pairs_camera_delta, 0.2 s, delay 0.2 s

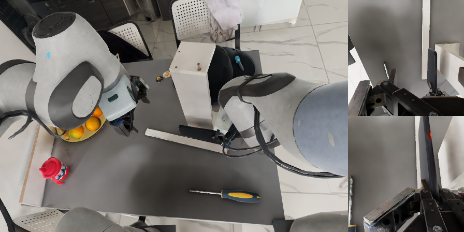R 148 70 804, -44 31 84, 33 -82 48, 10. L -93 2 634, 25 41 88, 31 -89 33, 88. Camera 868, -21 -51 -83

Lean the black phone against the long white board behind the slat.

R: position x=-2 y=-3 z=+3 rotation rx=-0.1 ry=-0.2 rz=+0.1 grip=-10
